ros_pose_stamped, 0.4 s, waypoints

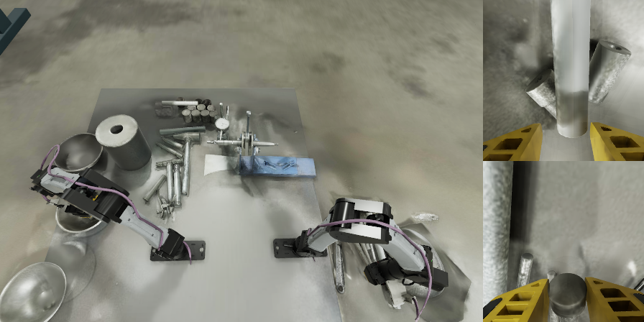R -101 -469 44, 1 1 -100, -27 96 1, 27. L 156 566 60, 0 -3 -100, 100 -8 0, 35. Camera -193 20 969, 52 -3 -85, -3 -100 2
right_pose: {position: {x: -0.1007, y: -0.4687, z: 0.0441}, orientation: {x: -0.138, y: 0.990, z: 0.006, w: 0.006}}
right_gripper: {position: 0.0272}
left_pose: {position: {x: 0.1564, y: 0.5656, z: 0.0604}, orientation: {x: 0.734, y: 0.679, z: -0.011, w: 0.011}}
left_gripper: {position: 0.0351}

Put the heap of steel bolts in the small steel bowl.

right_pose: {position: {x: -0.0031, y: -0.4869, z: 0.1245}, orientation: {x: -0.341, y: 0.934, z: -0.101, w: 0.026}}
right_gripper: {position: 0.0000}
left_pose: {position: {x: 0.1964, y: 0.5359, z: 0.1379}, orientation: {x: 0.773, y: 0.631, z: 0.056, w: 0.035}}
left_gripper: {position: 0.0352}
